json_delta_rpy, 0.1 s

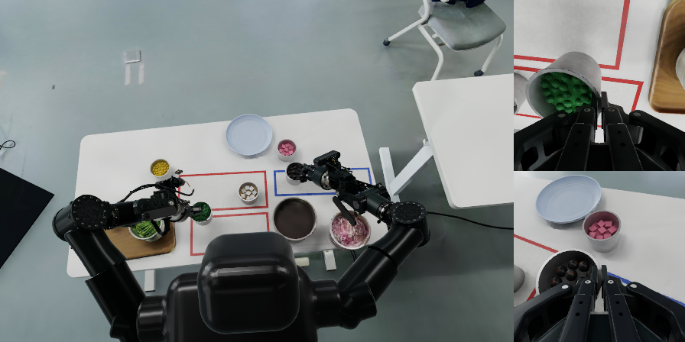R 493 -243 119, 62 35 -70, 39 -92 -11, 7. L 340 179 142, 22 -11 -97, -5 99 -12, 6. Camera -36 -47 1313, 40 -1 -91, -7 -100 -2

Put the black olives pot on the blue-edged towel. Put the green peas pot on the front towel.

{"right": {"position": {"x": -0.5, "y": -10.2, "z": -3.1}, "rotation": {"roll": 0.1, "pitch": 0.0, "yaw": -0.1}, "grip": 0.00}, "left": {"position": {"x": 3.2, "y": -13.2, "z": -5.6}, "rotation": {"roll": 0.0, "pitch": -0.1, "yaw": -0.2}, "grip": 0.00}}
